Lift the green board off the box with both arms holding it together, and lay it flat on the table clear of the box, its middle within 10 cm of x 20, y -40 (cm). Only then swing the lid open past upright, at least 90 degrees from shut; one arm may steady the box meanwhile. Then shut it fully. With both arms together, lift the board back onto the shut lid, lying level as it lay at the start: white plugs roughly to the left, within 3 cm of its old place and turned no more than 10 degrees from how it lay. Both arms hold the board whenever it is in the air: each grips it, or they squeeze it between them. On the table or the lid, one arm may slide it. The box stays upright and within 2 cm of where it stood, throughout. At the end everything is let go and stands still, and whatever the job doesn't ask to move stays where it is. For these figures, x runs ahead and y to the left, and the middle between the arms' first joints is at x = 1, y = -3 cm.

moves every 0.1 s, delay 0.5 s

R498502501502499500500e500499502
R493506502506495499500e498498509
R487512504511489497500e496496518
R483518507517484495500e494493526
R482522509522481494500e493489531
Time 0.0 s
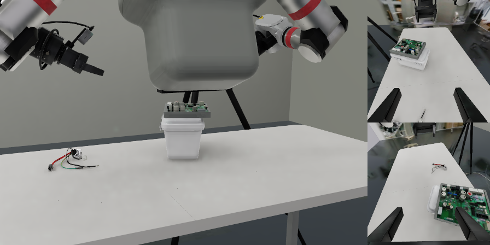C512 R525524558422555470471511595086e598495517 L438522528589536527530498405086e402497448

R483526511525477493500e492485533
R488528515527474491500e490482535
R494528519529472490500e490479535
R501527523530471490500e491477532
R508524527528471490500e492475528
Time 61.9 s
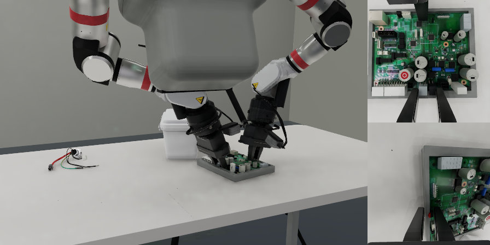C512 R555592538478597486418474449013e604486521 L527590518544586528554500416028e447508491

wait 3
R499496501 L499496500
R499491501 L499492500
R500488502 L500489500
R499488502 L500488500
R499493502 L499493500
R499497502 L499497500
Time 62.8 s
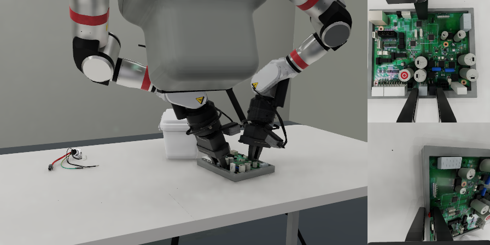C512 R555592538479597486418475449013e604486521 L527590518544585528554500416028e447508491

R499499502
R499499502
R500499502
R500499502
R500499502
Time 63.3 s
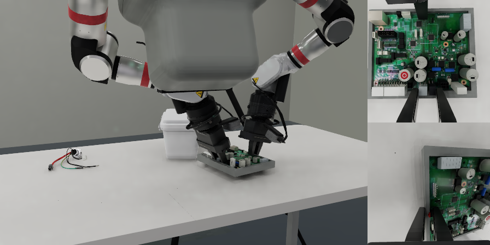C512 R555588538479597486418475449013e606483522 L527586518544585528553500416028e446507492

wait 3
R500494501 L500494500
R500488501 L500488500
R500486500 L500487500
R500486500 L500487500
R500486500 L499486500
R499486500 L499486500
R500486500500501500490 L499486500
R500485500 L499486501500501500490
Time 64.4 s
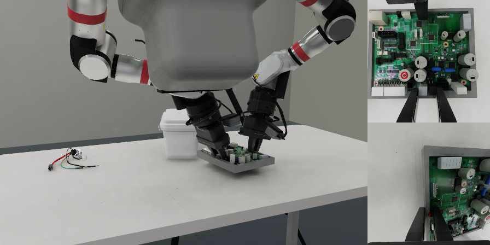C512 R555584538479597486418474449013e607481522 L527582518544585528554500416028e444506493

R500486500 L499486501
R499486500 L499486501
R499486500500501500490 L499486501500501500490
R499486500 L499487501
R499486500500501500490 L498487501500502500490
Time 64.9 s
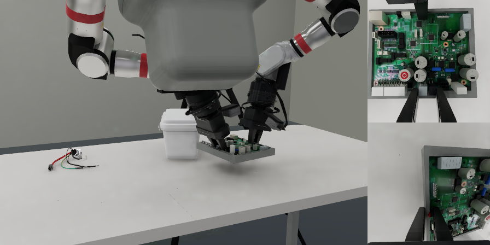C512 R555577538478597486418474449013e610475523 L527574518544585527553500415028e443504495

R499486500 L498486502
R498486501500502500490 L498486502
R498486501 L498487502500501501490e497490511
R498486501 L498486502500502501490e497488513
R498486501500501500490 L497486503
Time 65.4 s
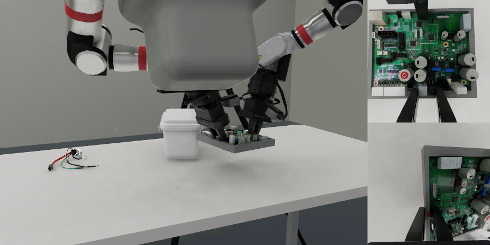C512 R555570538478597487417475450013e612470524 L526567518545585527552499415028e441502498

R498486501500502500490 L497487503501502500490
R498487501 L497487502
R497487502500502501490 L496488504500502500490e495485513
R497487503 L496488505e494482515
R496488504500502500490 L494488507500503500490
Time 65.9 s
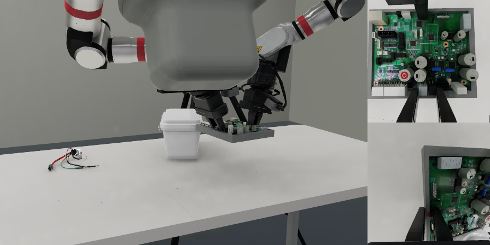C512 R554563539478597487416475452013e613464525 L525560520545586526550500414028e439498502

R496489503500503500490 L495489506
R495491506 L494491509501503500490
R494493507500503500490 L493493510501503500490
R493493508500503500490 L492494511500503500490e492484509
R494494507500503500490 L493494510e493484510
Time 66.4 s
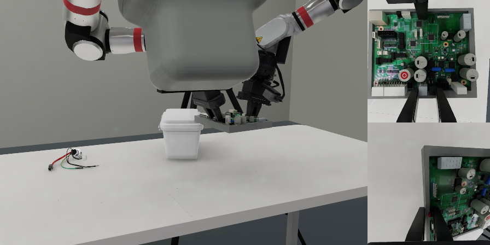C512 R553556540478597488415474455013e613459527 L523554522546586524547499412028e437492507

R493497509501503500490 L492497512501503501490
R493499509500503500490 L492499513501503500490
R492500510500503501490 L491500513500503500490
R492500509 L492500512
R493500509500503500490 L492500512500502500490
